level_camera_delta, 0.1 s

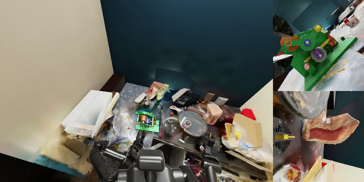R 752 1114 447, 63 24 74, 78 -16 -60, 10. L 52 1040 460, 32 21 92, -71 70 8, 40. Camera 1192, 0 71 70, 100 0 0

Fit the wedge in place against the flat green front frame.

R517461491496500481490 L500500500500500500501
